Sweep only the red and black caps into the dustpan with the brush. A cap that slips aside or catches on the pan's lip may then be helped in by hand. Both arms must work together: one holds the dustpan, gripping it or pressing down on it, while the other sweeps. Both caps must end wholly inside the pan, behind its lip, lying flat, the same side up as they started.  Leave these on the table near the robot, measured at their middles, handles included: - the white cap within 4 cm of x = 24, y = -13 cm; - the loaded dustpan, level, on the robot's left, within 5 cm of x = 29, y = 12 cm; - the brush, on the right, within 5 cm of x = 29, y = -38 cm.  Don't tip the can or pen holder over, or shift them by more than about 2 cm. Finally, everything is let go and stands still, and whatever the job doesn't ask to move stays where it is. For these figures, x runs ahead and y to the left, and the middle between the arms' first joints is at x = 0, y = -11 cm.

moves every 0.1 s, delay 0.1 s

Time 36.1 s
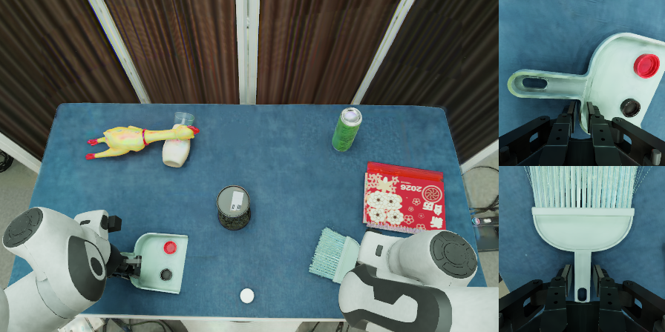C568 R569715269497600502540499592037e560556216 L428713268520597488598481511023e426554218

R500491500 L500491500
R501485499 L500484500
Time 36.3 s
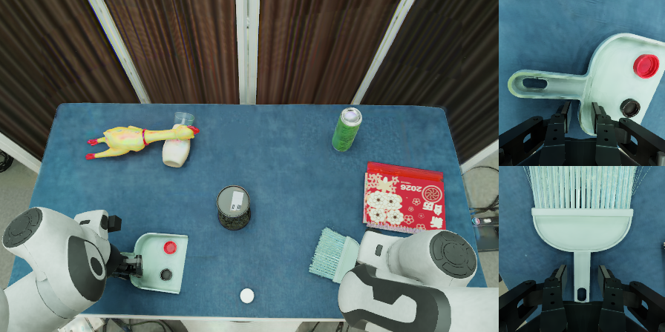C568 R569715269497600502540499592039e559556215 L428713269520597488598481511026e426554217

R500474501 L501474500
R498470501 L500470500
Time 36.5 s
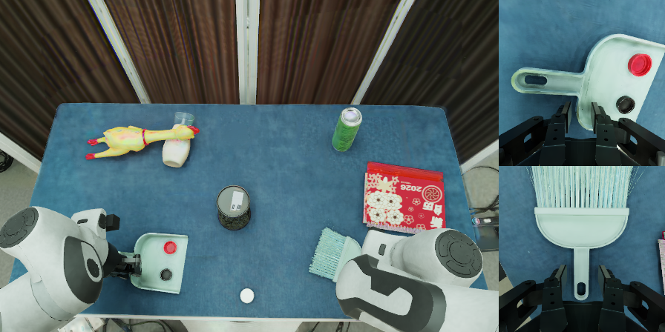C568 R570710269497600502540499592039e552554209 L428708269520597489598481511025e427553210

R498468504 L499468502
R499469506 L499469504
